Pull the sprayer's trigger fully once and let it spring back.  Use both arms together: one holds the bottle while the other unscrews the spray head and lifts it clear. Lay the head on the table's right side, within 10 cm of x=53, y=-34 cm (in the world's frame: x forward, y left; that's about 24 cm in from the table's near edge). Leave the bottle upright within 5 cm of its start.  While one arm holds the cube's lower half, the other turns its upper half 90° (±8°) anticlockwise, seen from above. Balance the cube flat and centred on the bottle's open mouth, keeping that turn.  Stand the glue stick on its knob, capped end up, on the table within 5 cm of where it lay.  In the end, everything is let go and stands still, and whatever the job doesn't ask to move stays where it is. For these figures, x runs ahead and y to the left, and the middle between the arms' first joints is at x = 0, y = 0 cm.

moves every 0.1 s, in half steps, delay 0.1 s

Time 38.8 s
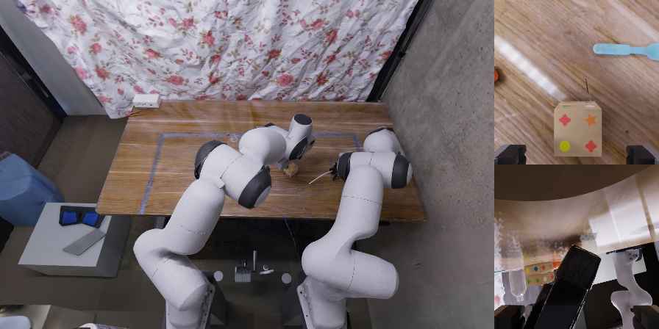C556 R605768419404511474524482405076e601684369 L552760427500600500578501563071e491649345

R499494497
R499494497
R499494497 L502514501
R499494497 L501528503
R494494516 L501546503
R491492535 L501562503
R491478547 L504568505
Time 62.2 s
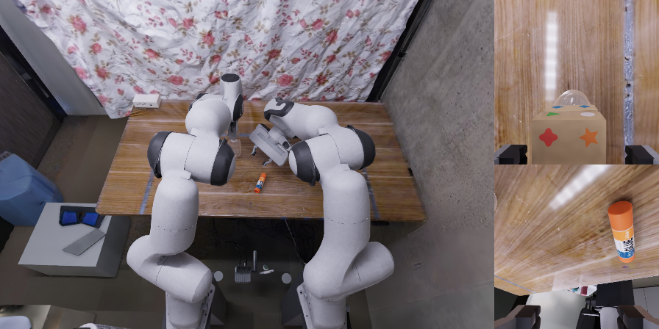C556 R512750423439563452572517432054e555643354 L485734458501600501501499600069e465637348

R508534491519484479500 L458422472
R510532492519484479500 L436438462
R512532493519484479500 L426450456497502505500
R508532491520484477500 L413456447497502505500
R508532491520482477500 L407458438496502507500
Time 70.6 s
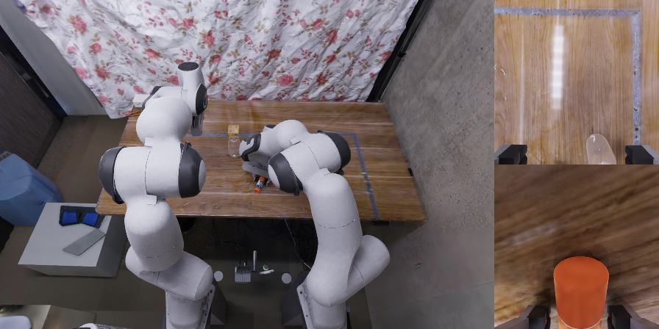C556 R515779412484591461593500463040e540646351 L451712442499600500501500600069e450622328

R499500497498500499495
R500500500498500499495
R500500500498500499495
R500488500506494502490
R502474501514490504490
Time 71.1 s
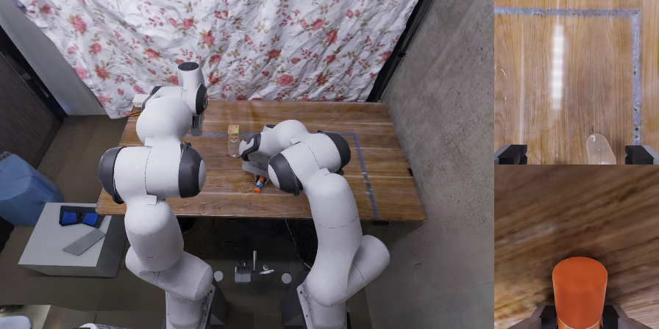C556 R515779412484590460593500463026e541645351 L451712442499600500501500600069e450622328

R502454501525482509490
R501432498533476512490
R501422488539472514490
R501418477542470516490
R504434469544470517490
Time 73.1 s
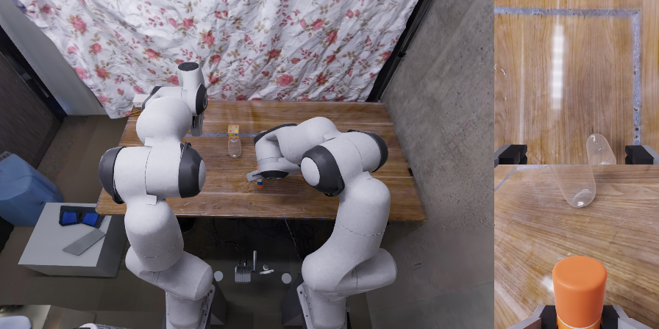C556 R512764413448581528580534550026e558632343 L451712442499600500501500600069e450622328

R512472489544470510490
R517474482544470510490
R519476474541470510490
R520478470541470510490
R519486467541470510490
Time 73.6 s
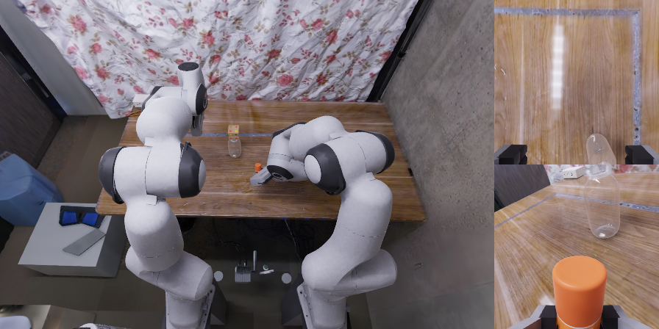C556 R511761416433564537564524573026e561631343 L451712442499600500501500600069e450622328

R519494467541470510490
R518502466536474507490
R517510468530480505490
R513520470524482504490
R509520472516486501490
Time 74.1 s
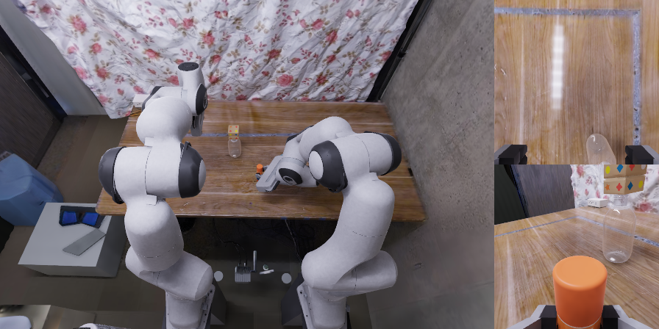C556 R512760415422548540549509587026e564632344 L451712442499600500501500600069e450622328

R509524472513486502490
R508524474513484502490
R509520475512488501490
R509518475506490499490
R509514475502492497490
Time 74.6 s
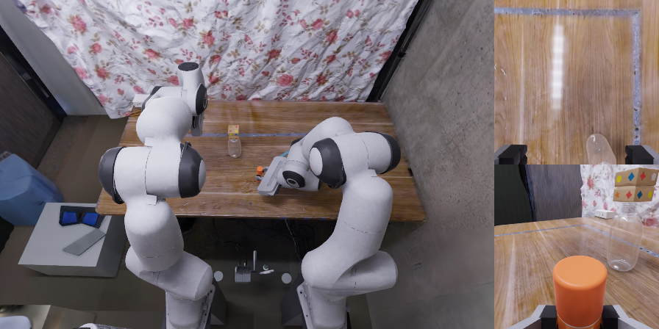C556 R512762414418541540544501590026e565634347 L451712442499600500501500600069e450622328

R508510477499492497490
R508508477498494496490
R508508477498494496490
R507508478498496496490
R508508481
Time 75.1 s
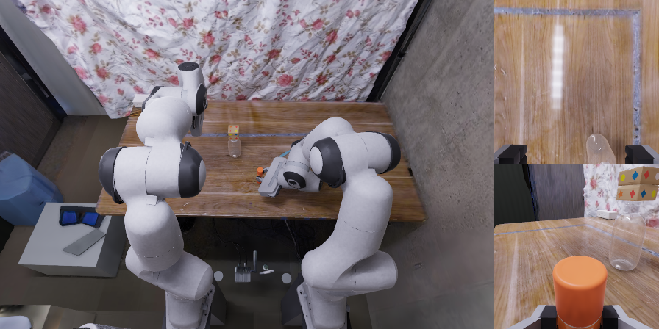C556 R512763413417541539542500591026e566635347 L451712442499600500501500600069e450622328

R506504487
R503500492
hold
hold
R499496502
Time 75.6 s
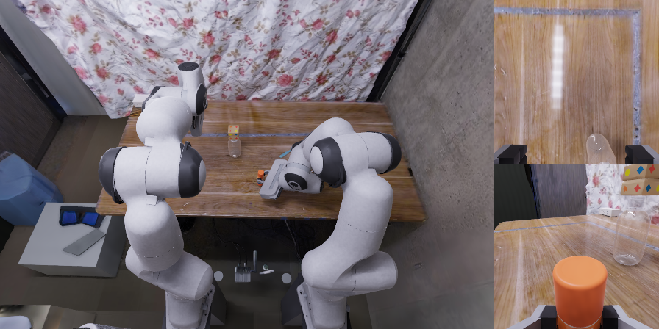C556 R513764411417542537542501591026e566634347 L451712442499600500501500600069e450622328

R499496502
R499496502
R499496502
R499496502
R499496502
R499496502
R499496502
R497496501
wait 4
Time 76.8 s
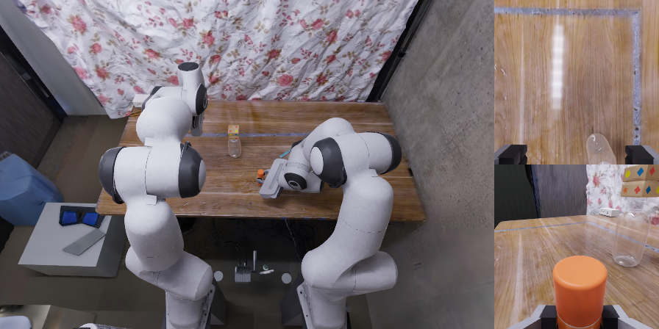C556 R513763411418543537541500591026e566634347 L451712442499600500501500600069e450622328

hold
R501506498
R501512498
R501516498
R500520500
R500522500
R500526500
R500526500
R500526500
R500524500
R500522500
R501520503502500501530
R500514507502500501530
R499506509502502501523
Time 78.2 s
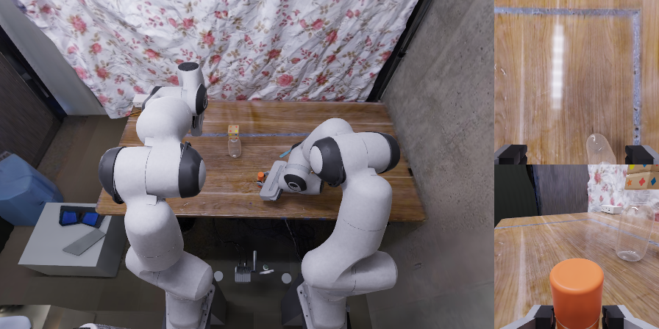C556 R513766410418544537541501591043e566635348 L451712442499600500501500600069e450622328

R498500511
R497498508
R497498505
hold
R514492493
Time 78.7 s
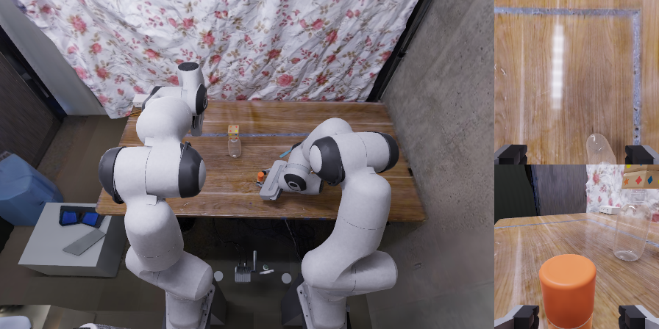C556 R513767412418543538542500591056e566636350 L451712442499600500501500600069e450622328

R530484484
R548472474
R560458463
R567436453
R572416449
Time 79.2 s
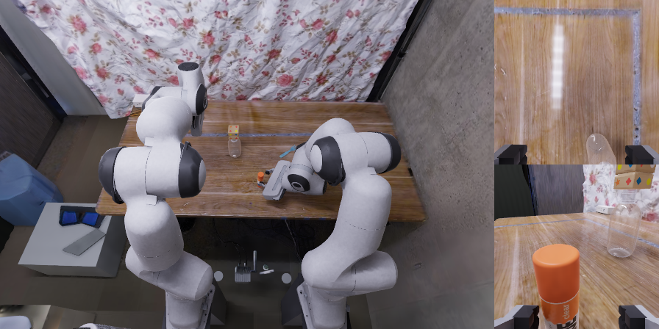C556 R518766411418543539543500590056e567635348 L451712442499600500501500600069e450622328

R564412451
R554414452
R536434457494496501500
R521456461494496501500
R513472466494496501500
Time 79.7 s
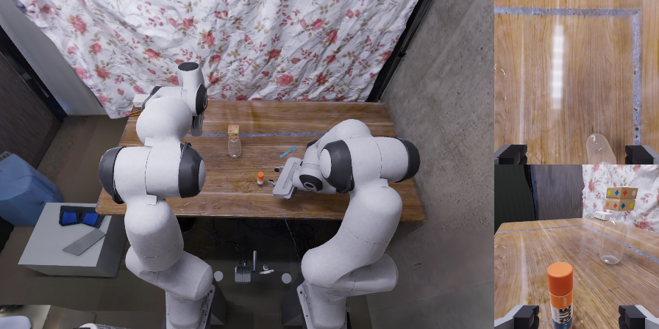C556 R527756408418542540543498590056e570628339 L451712442499600500501500600069e450622328

R508482469494496501500
R509484472494496501500
R510484473494496501500
R510482478
R507484486
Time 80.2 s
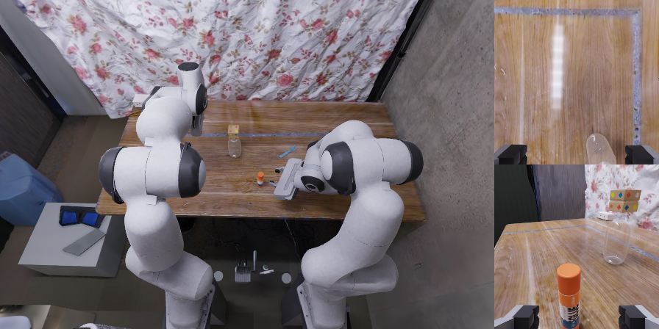C556 R528755406418542538541500591056e570627337 L451712442500600500501500600069e450622328

R503488492
R498494496
R496500499
R496504502
R498506503
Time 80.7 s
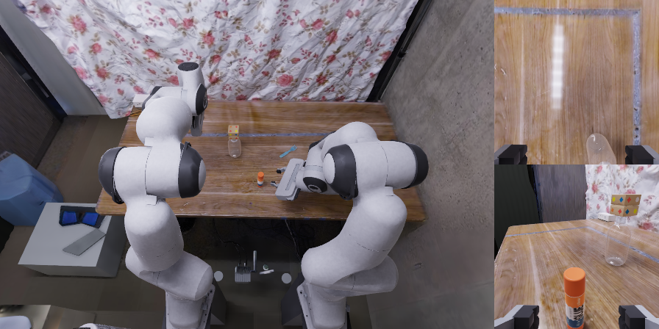C556 R529752404417542537541500591056e570625333 L451712442500600500501500600069e450622328

R501506503
R502506504
R501506503
R501506503
R498506503
R498506503
R498506503
R499506504
R501506503
R501506503
R499504504
R499504504
R501502506
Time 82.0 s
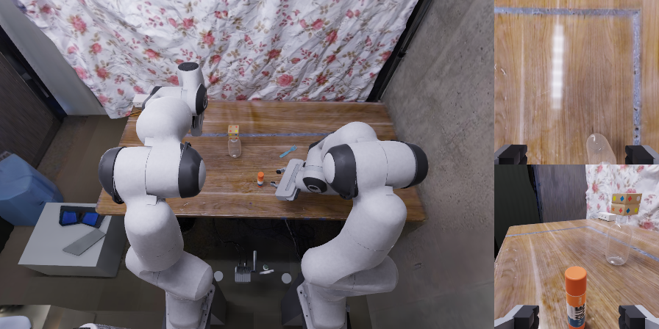C556 R528753404417542537541501591056e570625334 L451712442500600500501500600069e450622328

R501500506
hold
hold
hold
hold
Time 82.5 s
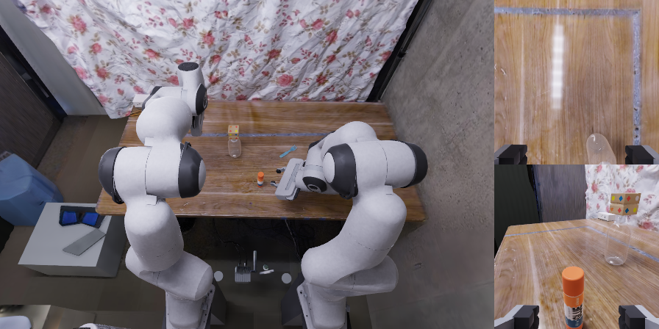C556 R529753405417542537541500591056e570625334 L451712442500600500501500600069e450622328

hold
hold
hold
hold
hold
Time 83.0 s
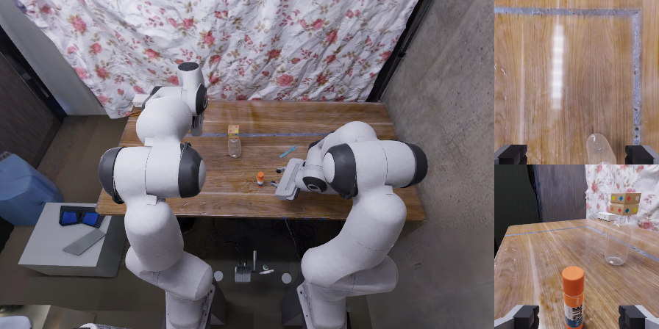C556 R529753405417542537541500591056e570625334 L451712442500600500501500600069e450622328

hold
hold
hold
hold
hold
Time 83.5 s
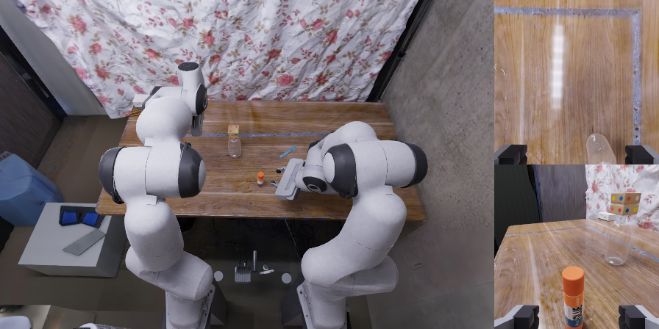C556 R529753405417542537541500591056e570625334 L451712442500600500501500600069e450622328

done
